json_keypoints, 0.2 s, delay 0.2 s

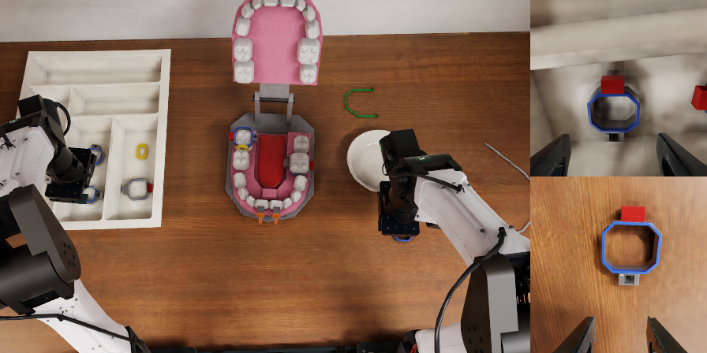R 261 -236 60, -1 -9 -100, -100 9 0, 32. L 348 386 53, 0 3 -100, 100 -10 -1, 55. Camera 32 30 906, 36 -2 -93, -3 -100 1
{"right": {"points": [262.1, -225.8, 179.5, 286.7, -238.6, 59.8, 234.6, -234.1, 60.1]}, "left": {"points": [349.0, 382.7, 172.6, 385.7, 382.0, 52.3, 311.1, 389.5, 52.9]}}

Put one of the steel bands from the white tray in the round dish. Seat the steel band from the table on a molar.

{"right": {"points": [256.8, -225.2, 175.4, 279.9, -244.3, 56.4, 228.6, -238.3, 56.7]}, "left": {"points": [349.5, 382.8, 176.8, 387.7, 382.3, 56.9, 312.4, 390.0, 56.7]}}
